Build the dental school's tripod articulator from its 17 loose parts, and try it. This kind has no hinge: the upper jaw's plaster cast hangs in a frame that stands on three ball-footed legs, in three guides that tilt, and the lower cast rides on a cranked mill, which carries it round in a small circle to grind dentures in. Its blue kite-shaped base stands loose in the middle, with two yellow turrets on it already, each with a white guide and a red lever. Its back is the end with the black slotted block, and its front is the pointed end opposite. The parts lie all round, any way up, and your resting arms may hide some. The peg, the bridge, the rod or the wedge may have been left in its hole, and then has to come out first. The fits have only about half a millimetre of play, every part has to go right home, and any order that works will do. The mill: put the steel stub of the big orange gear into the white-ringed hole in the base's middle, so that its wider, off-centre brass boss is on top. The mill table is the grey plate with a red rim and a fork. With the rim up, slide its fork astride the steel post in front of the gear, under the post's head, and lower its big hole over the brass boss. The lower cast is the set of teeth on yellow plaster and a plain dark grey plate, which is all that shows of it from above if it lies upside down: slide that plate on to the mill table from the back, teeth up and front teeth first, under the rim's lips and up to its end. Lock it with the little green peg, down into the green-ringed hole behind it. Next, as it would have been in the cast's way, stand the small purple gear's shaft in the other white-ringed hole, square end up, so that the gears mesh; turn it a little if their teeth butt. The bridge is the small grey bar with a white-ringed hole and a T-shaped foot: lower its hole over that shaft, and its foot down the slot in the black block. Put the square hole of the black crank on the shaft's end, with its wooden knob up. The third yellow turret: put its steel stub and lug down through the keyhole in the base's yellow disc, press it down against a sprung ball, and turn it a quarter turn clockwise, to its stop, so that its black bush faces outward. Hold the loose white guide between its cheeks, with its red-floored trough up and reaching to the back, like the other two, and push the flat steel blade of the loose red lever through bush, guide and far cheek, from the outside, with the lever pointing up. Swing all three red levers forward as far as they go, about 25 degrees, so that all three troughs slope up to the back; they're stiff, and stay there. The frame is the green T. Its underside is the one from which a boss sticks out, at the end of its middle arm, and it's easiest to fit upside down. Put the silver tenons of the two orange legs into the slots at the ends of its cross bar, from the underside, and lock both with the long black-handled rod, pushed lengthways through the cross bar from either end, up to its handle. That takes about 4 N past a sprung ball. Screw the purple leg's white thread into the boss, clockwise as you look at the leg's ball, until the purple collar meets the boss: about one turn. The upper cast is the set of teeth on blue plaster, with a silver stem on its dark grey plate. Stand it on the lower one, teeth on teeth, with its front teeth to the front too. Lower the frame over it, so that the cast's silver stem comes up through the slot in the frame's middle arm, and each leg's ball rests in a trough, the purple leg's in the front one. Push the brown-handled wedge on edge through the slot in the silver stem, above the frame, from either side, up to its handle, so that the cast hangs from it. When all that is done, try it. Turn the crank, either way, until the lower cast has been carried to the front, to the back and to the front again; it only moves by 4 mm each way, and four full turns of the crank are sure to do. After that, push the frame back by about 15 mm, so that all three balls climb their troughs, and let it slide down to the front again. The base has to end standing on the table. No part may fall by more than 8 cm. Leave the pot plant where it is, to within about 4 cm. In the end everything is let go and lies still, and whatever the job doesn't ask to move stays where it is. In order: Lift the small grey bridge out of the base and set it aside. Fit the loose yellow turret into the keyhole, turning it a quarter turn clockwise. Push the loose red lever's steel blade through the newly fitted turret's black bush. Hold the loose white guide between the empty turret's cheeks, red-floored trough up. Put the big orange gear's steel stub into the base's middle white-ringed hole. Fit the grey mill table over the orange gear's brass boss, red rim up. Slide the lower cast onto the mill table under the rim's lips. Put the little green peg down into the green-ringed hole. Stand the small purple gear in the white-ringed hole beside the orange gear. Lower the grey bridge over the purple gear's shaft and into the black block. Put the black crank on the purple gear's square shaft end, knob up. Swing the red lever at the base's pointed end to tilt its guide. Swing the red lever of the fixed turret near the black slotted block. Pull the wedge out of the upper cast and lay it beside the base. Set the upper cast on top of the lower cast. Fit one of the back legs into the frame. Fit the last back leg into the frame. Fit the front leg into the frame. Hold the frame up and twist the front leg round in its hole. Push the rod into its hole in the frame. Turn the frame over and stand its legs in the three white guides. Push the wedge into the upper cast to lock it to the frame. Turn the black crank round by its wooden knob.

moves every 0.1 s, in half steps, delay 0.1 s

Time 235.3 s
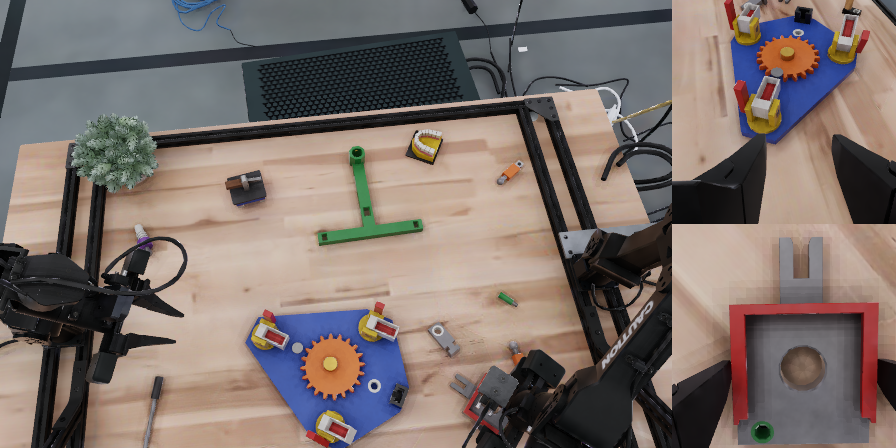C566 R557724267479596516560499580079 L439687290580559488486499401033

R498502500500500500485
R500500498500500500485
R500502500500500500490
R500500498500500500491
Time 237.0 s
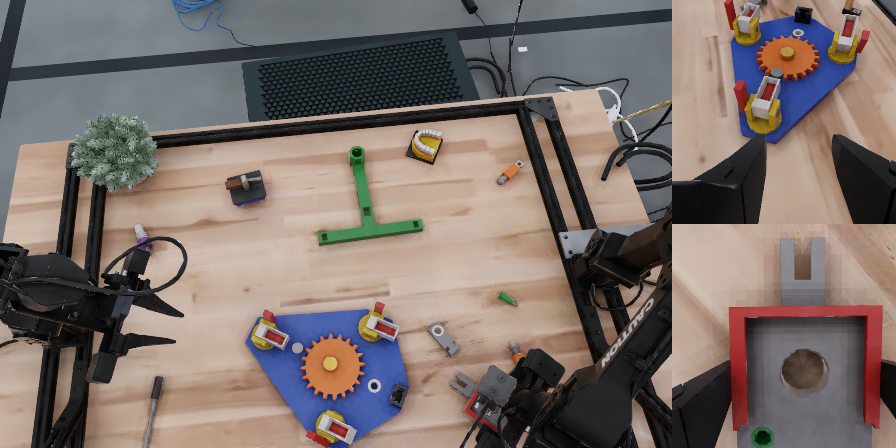C566 R556720267480597517559498581074 L439687290580559488486499401033

R434438513499490494490
R405444521497488492490
R391452525497488492490
R377466524497488494490
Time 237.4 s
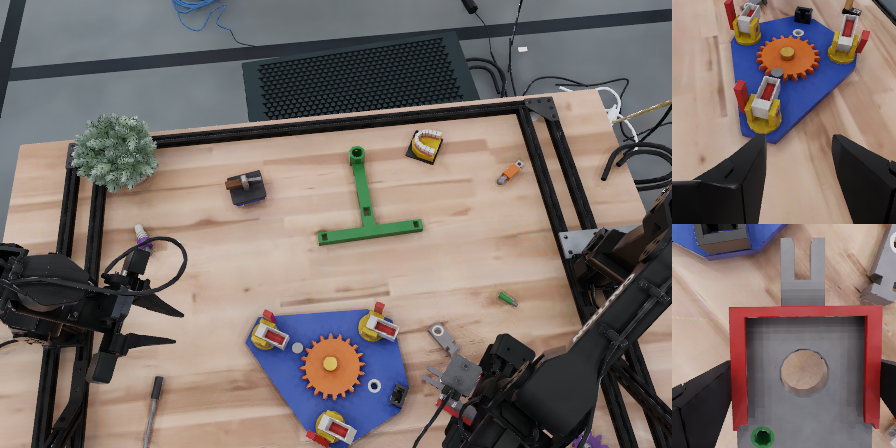C566 R541710270484598514554497584074 L439687290580559488486499401033

R373478519496488498490
R371494521496490498490
R369500525498490498490
R386508531498492500490
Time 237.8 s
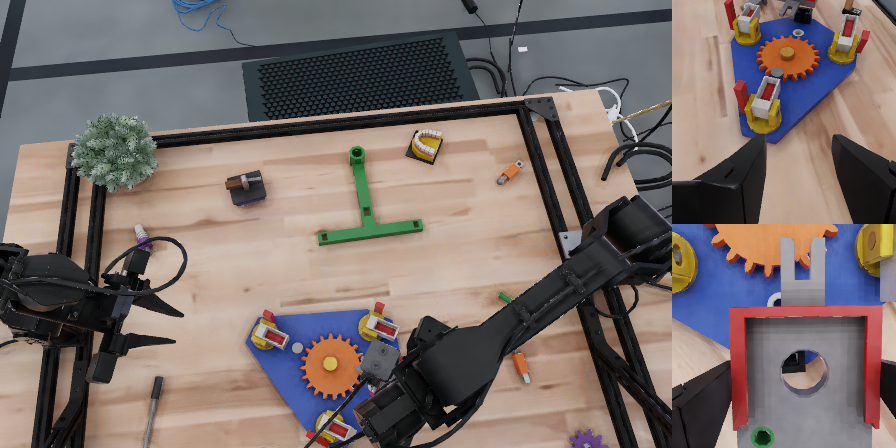C566 R516707274487599510547497588074 L439687290580559488486499401033

R404510533498494500490
R435510526498496500490
R456504520
R481502508
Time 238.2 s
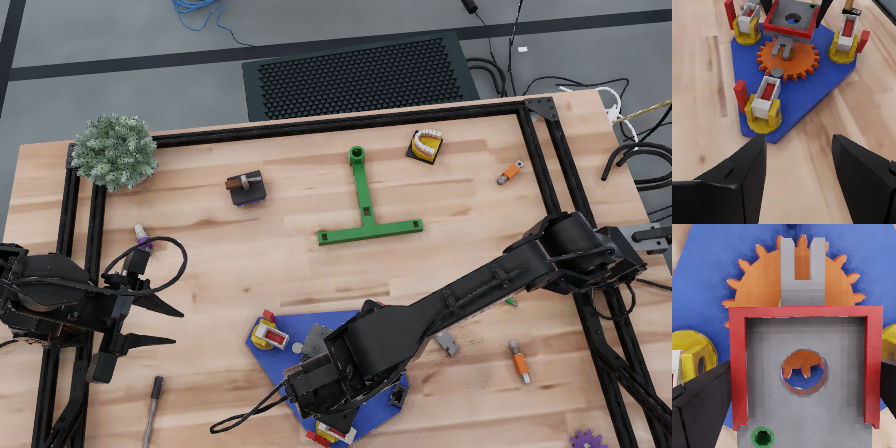C566 R499710280487599508544498590074 L439687290580559488486499401033

R492500501
hold
hold
hold
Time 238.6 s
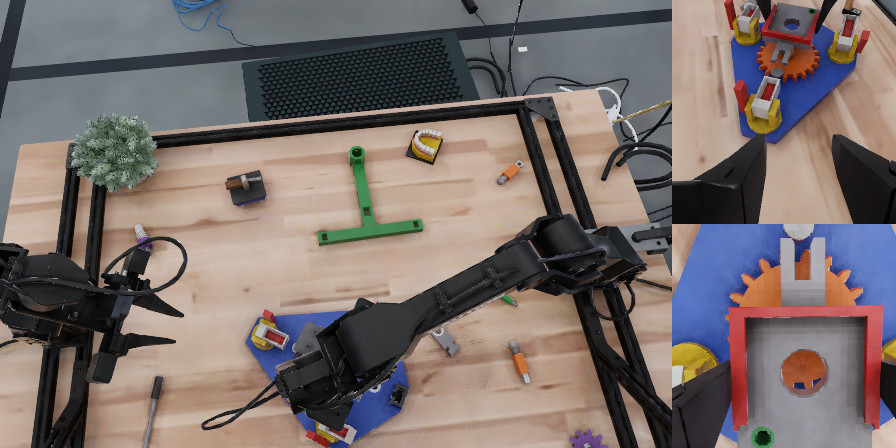C566 R497710280487599508544498590074 L439687290580559488486499401033

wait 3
R500500502
R500504502500498500490
R500508500
R500508500
R500508498
R498508502
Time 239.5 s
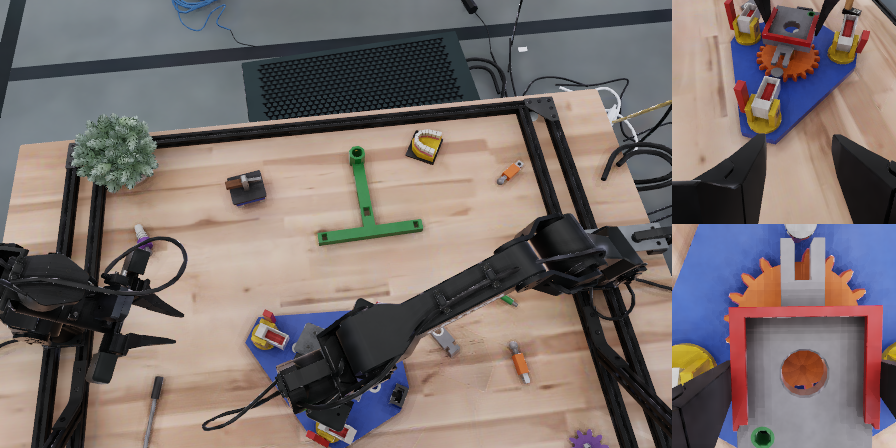C566 R497711280487599508543498590074 L439687290580559488486499401033

R498510502
R498510502500498500490
R498506502
R496504502
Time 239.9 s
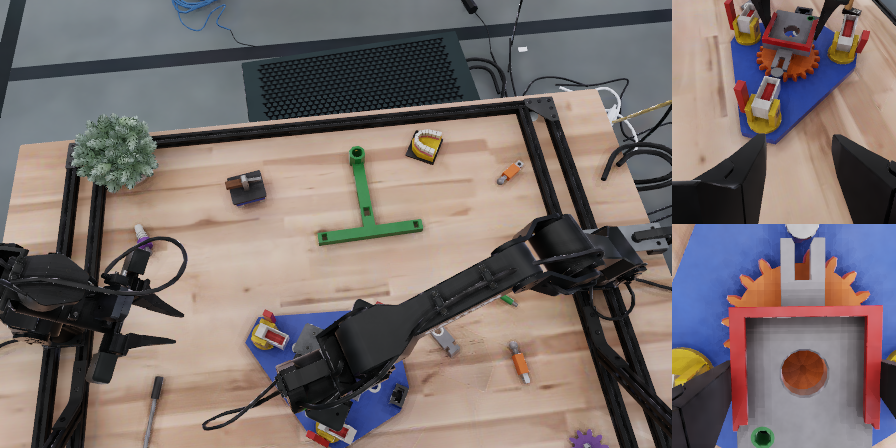C566 R497713280487599508542498591074 L439687290580559488486499401033

R494504503
R492502503
R492502503
R494502503
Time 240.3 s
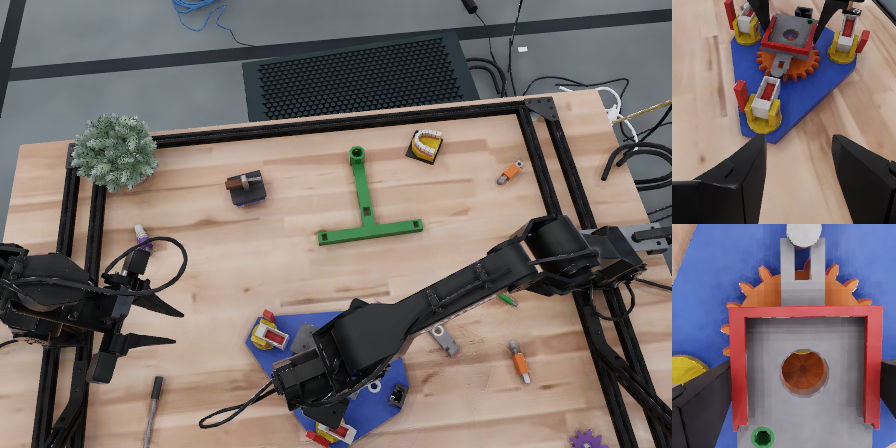C566 R495714281487599508542499591074 L439687290580559488486499401033

R494500503
R492500503
R491500505
R494500503
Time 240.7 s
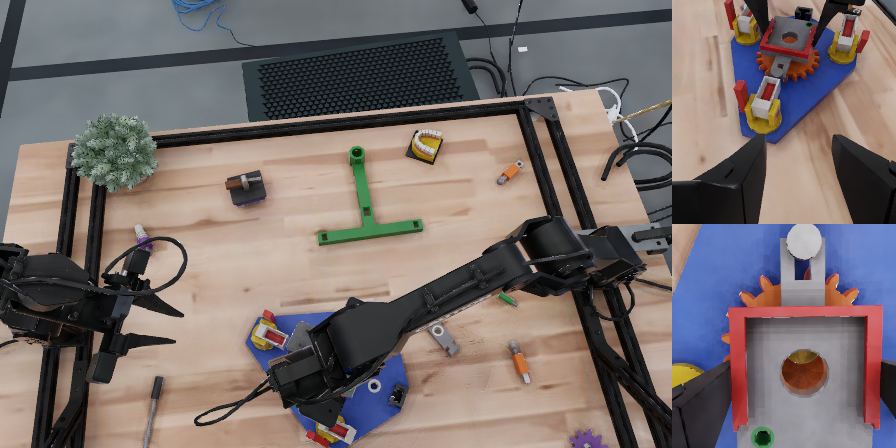C566 R494714281487599508542498591074 L439687290580559488486499401033

R494502501500500502490
R492502501501500506490
R492504503501500506490
R496502504
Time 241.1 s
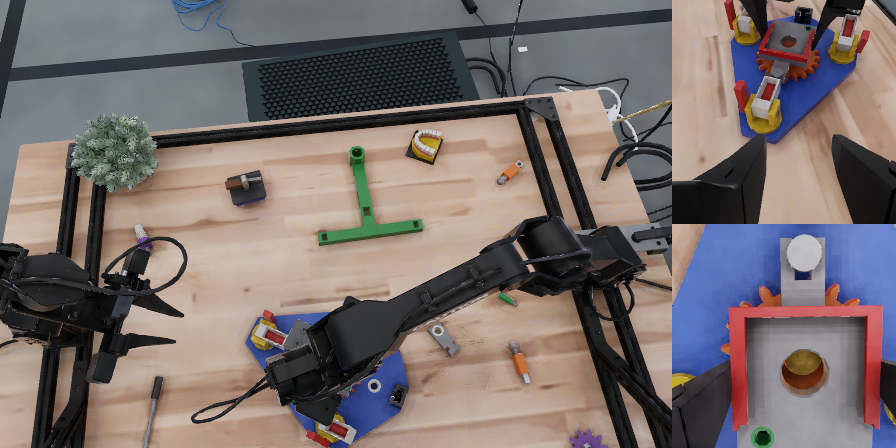C566 R492715282485599508542499591074 L439687290580559488486499401033

R498504502504500504490
R498506502503500508490
R498508502505500509490
R498508502503500506490
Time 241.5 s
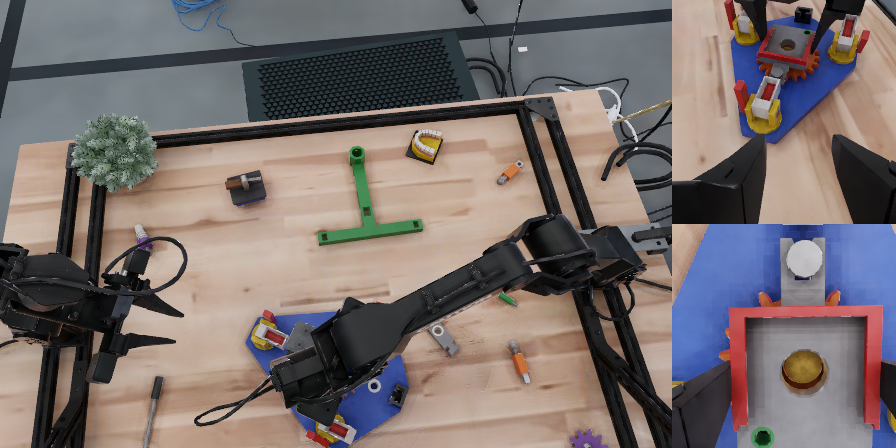C566 R492716283481598510542499591074 L439687290580559488486499401033

R500508500501500506490
R500508500501500506490
R500506500
R500504500
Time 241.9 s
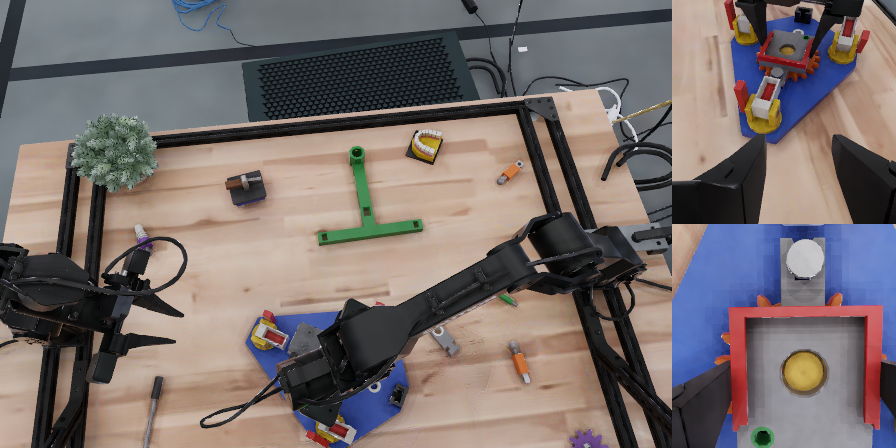C566 R492718283477597511542499591074 L439687290580559488486499401033

R500508500
R500506500
R500506500
R500506500
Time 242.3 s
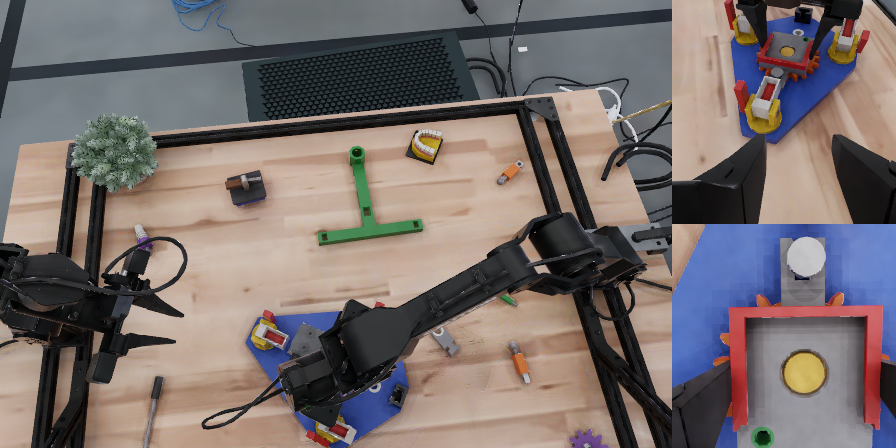C566 R492718283476596512542499591074 L439687290580559488486499401033

R502506500
hold
hold
R502504500
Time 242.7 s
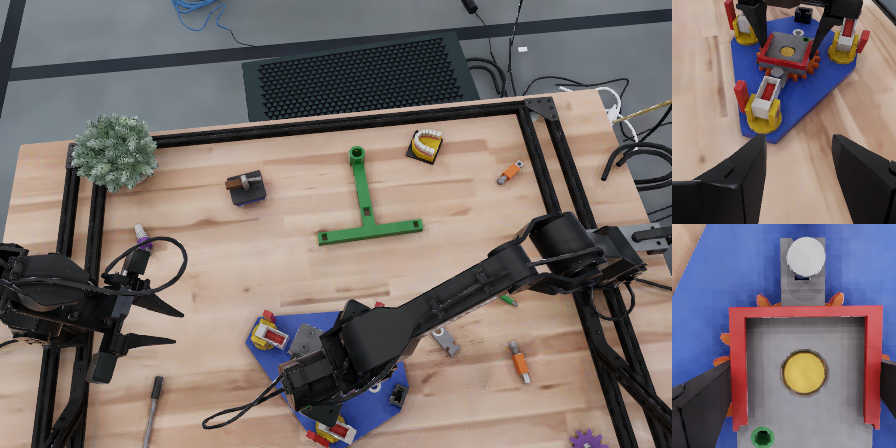C566 R492718283476596512542500591074 L439687290580559488486499401033

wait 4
R502506500
hold
R502504500500500500514
R502504500500500500507
R500504500500500498505
hold
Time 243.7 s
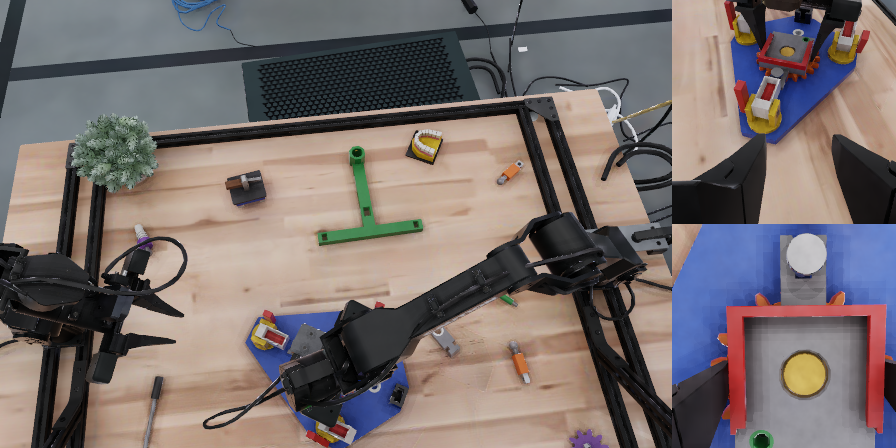C566 R492719283476596512542499591078 L439687290580559488486499401033

hold
hold
hold
hold
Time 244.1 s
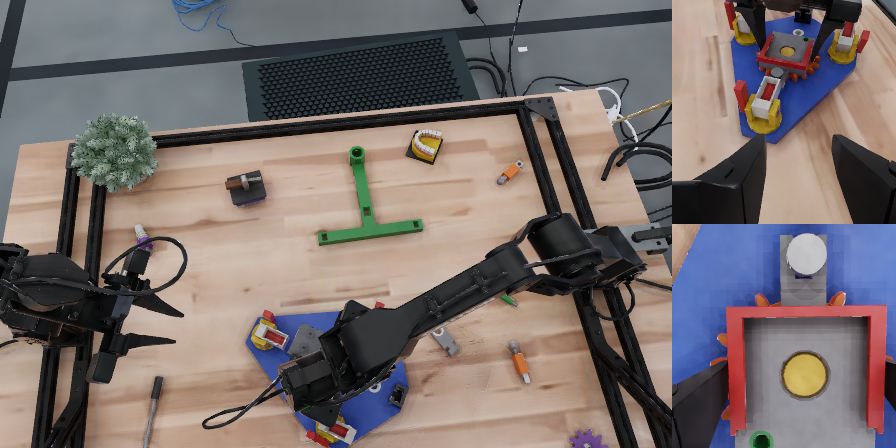C566 R492719283477597512542499591079 L439687290580559488486499401033

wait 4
R504492498
R504486498
R508470497
R510458499
R514452520498500502495
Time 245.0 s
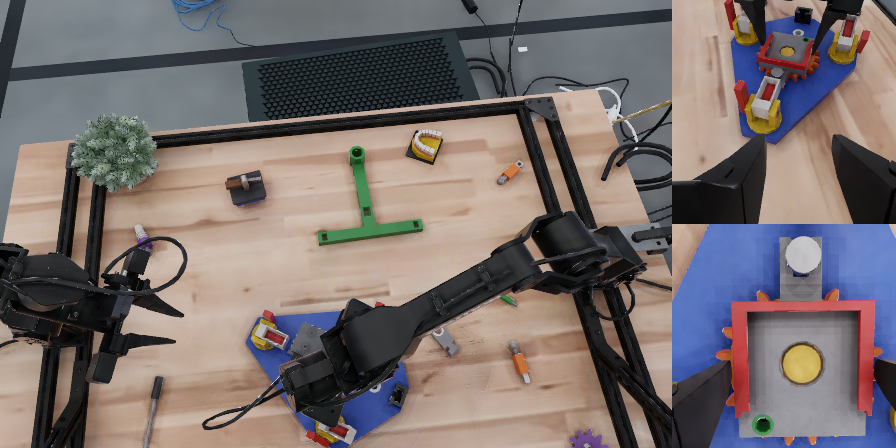C566 R493715282477597512542499591079 L439686290580559488486499401033

R514450538498502502495
R519460572496502502500
R521468595494502503500
R531478614493502505500
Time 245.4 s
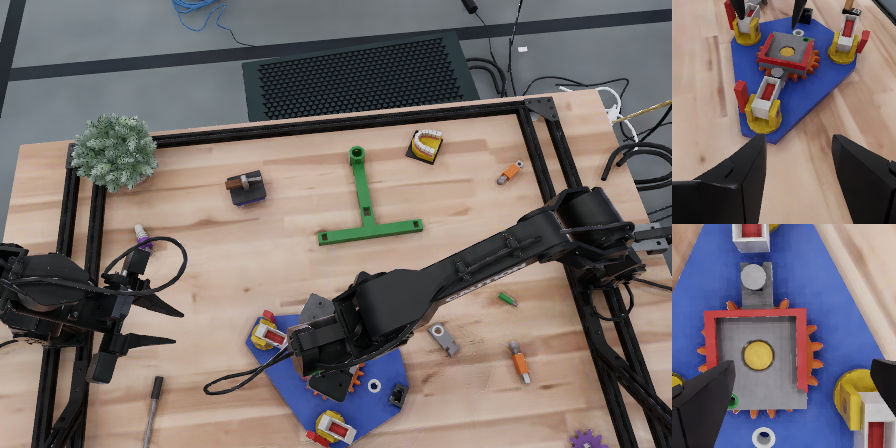C566 R496706292475596510543502590075 L439686290580559488486499401033

R538484620495502506500
R552492620495502508500
R563496617495502510500
R573502610497502512500
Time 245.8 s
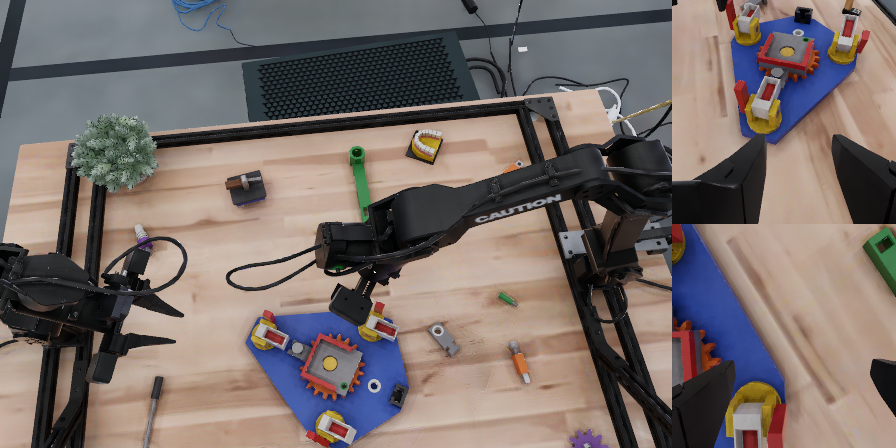C566 R504702317471596506545508589075 L439686290580559488486499401033

R582506603499502512500
R585514595501502512500
R583520591501502514500
R573526594504502517500
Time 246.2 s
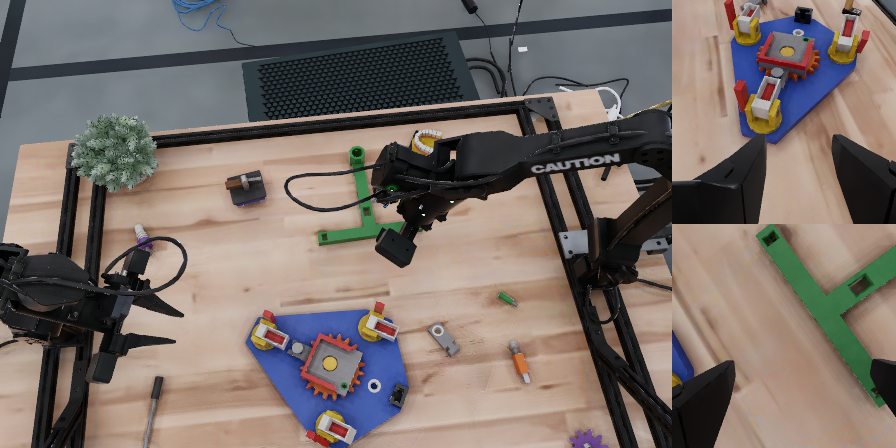C566 R520703337463593505545513588075 L439687290580559488486499401033

R560528599508502519500
R549528610514502522500
R544526617518502522500
R548522617524504521500
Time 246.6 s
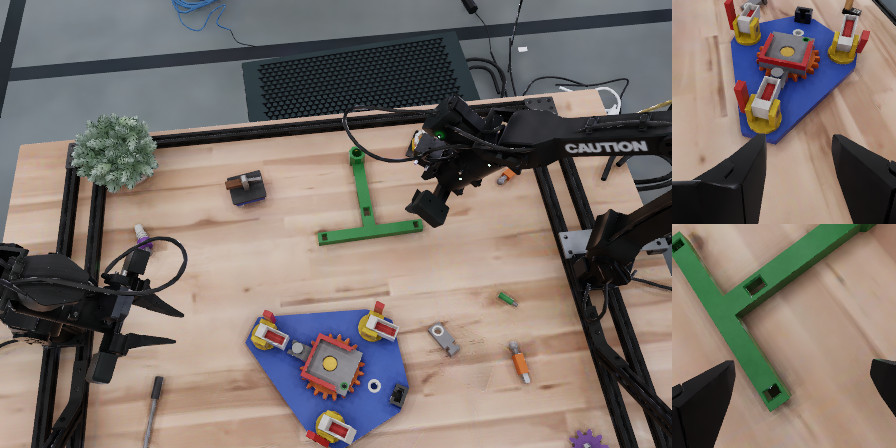C566 R532708358450586511545514588075 L439687290580559488486499401033

R557520614526504517500
R561516597527504513500
R558510580525504511500
R545508551518502506500
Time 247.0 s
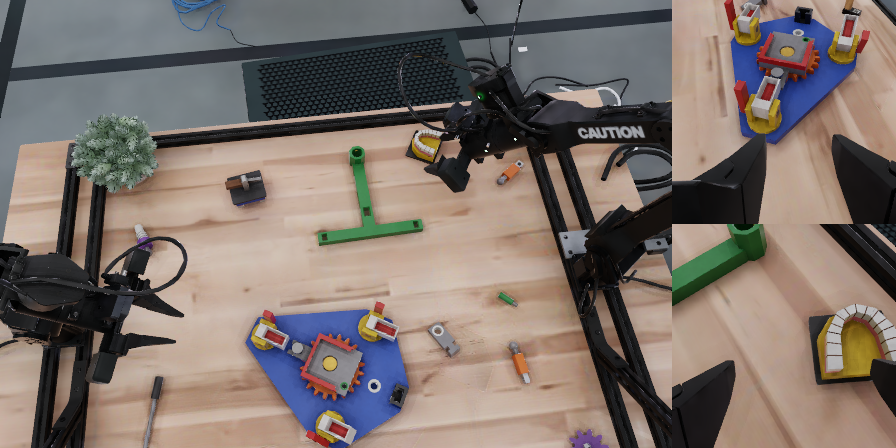C566 R542712380441576527546504589075 L439687290580559488486499401033

R531504533512502503500
R515502514
R506502505
hold
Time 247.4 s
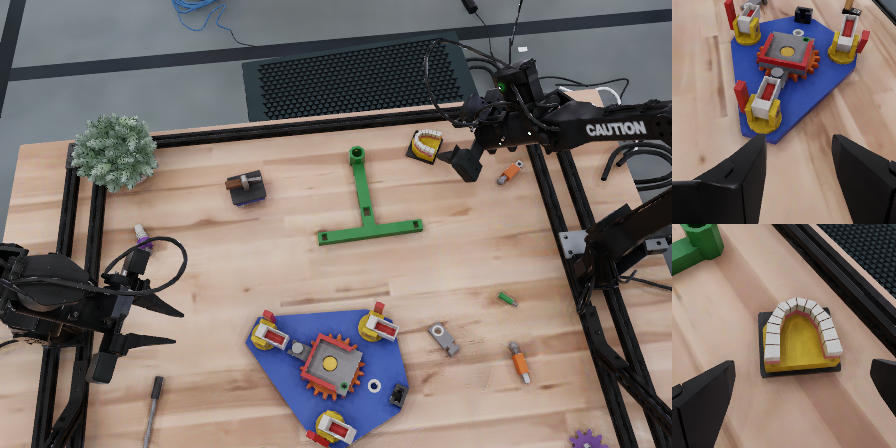C566 R548712386439572534547499588075 L439687290580559488486499401033

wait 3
R496504502500498500500
R491506505500496500500
R485508511500494502500
R483512512500494502500
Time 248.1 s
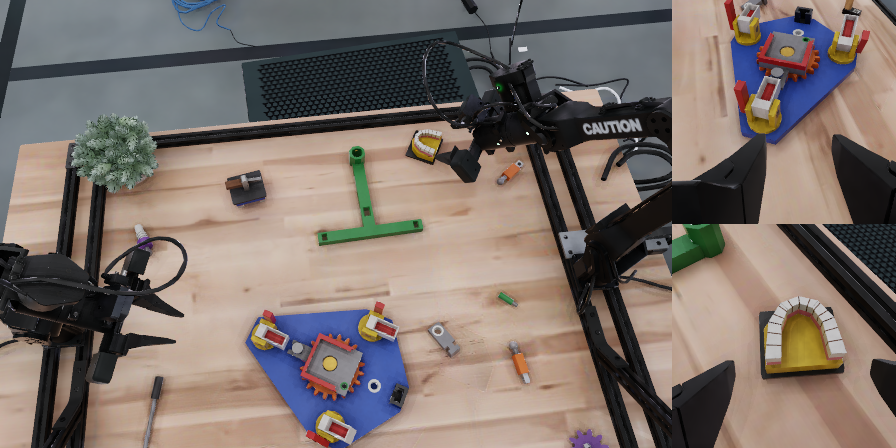C566 R547713386439572532546499589075 L439687290580559488486499401033

R485510513
R489508507502496500500
R489506505
R489508507
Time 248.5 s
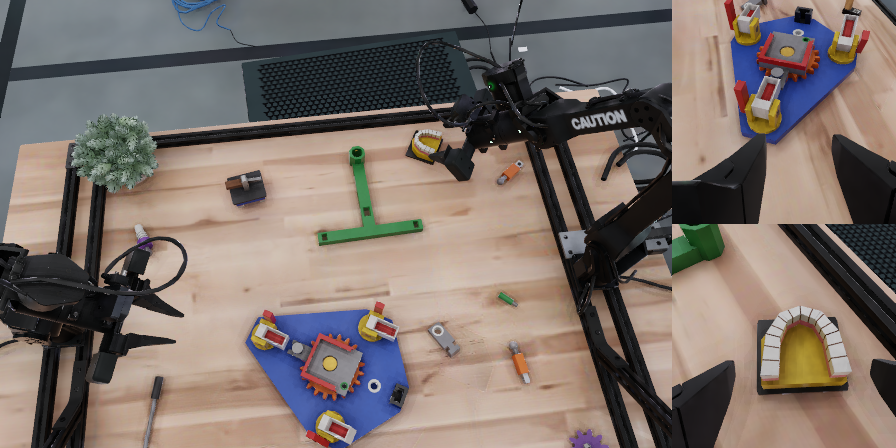C566 R544716388437572530543499590075 L439687290580559488486499401033

R489508507500498502500
R491508507
R491506507500498502500
R491506505
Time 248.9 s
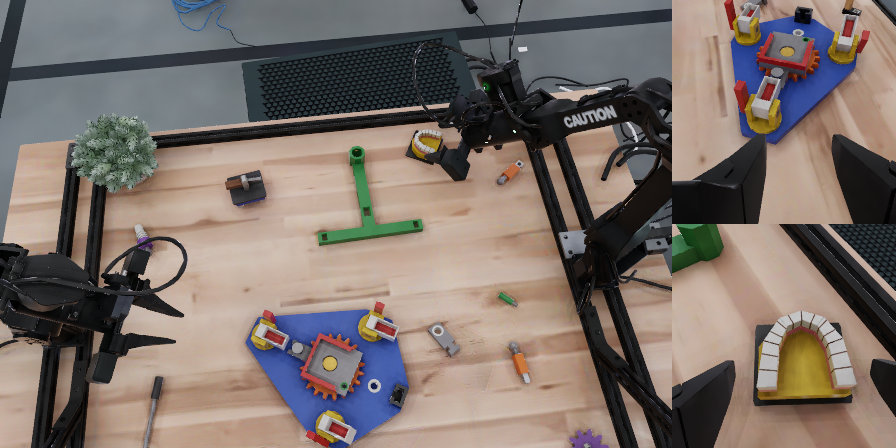C566 R542717389436571530542500591075 L439687290580559488486499401033

R491504505
R494504503500498500500
R495504506
R493504505
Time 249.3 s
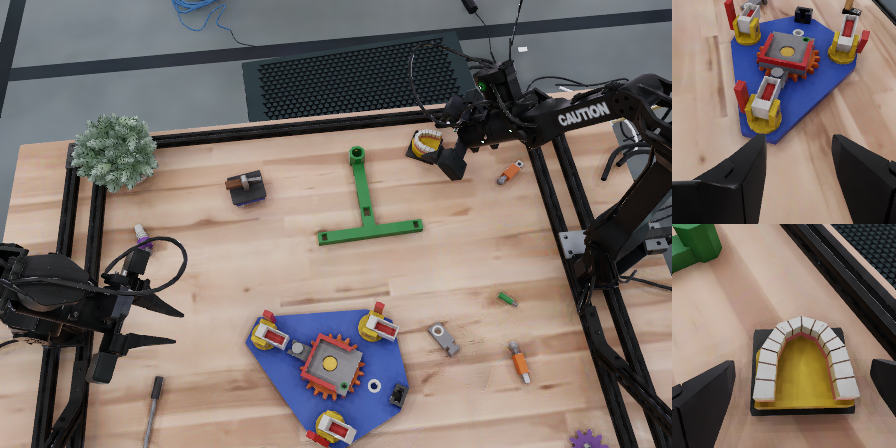C566 R541719390436571529541500591075 L439687290580559488486499401033

R493506505
R494506503
R494508503
R492506503
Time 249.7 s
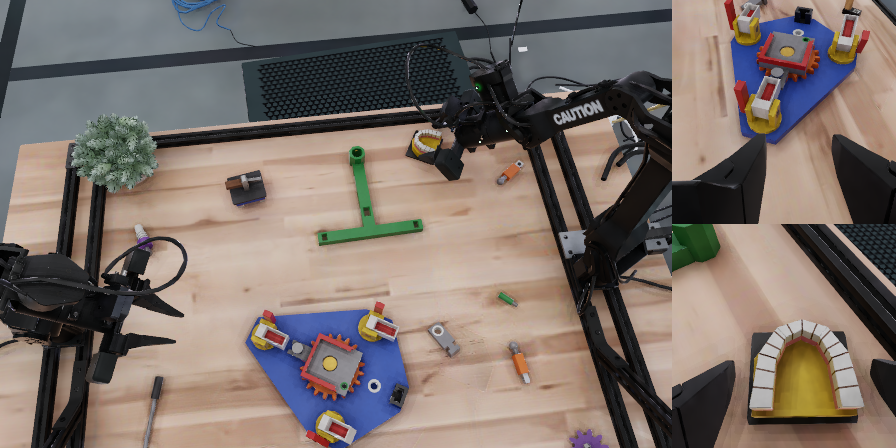C566 R540720390436571528541500591075 L439687290580559488486499401033

R494502503502498500500
R496504504
R496504504
R494504503
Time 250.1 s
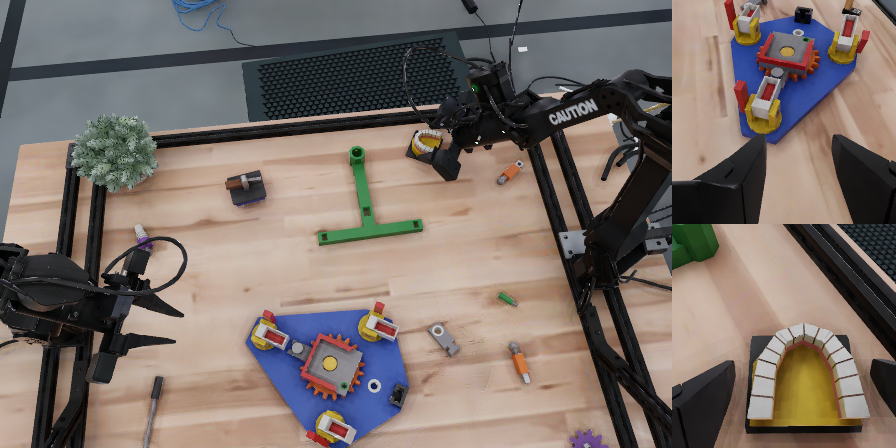C566 R539721391436571528540500592075 L439687290580559488486499401033

R498500502500500500471
R498500502500500500471
R500500500500500500482
R500498502500500502491
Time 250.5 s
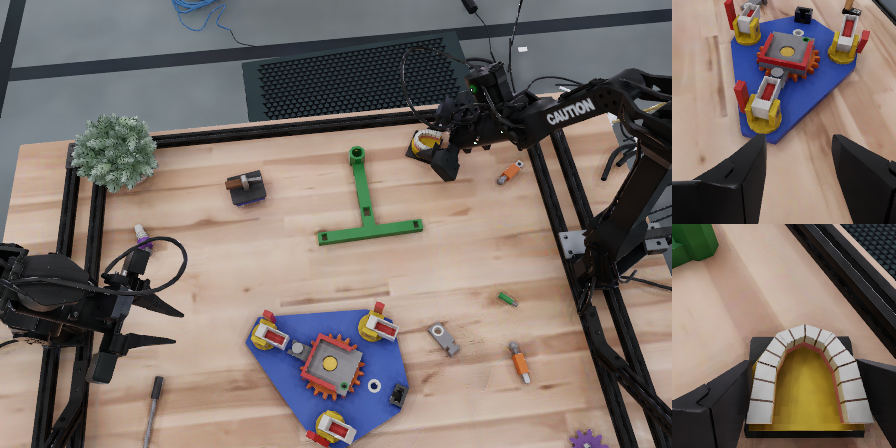C566 R538722391436571528540500592056 L439687290580559488486499401033

R500500500500500500491
R498500500500500500491
hold
hold
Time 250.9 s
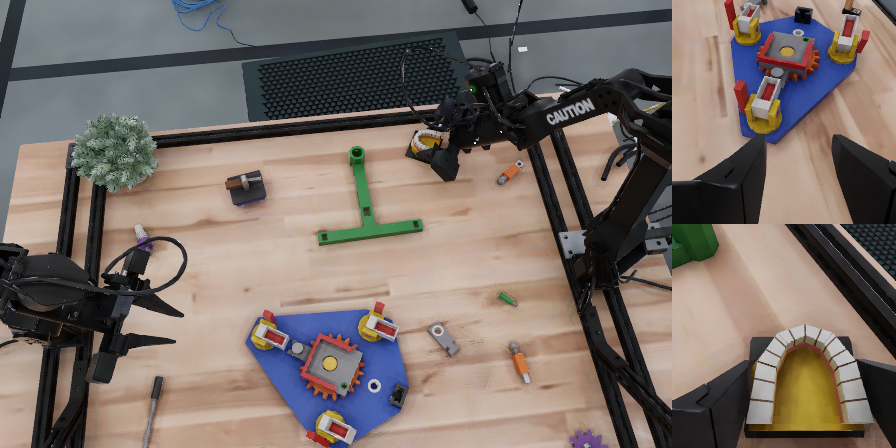C566 R538722391436571528540500592056 L439687290580559488486499401033

hold
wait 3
R500492500 L512500497500500500467
R500484500 L525502494500500500467
R496472498 L548510485500500500479
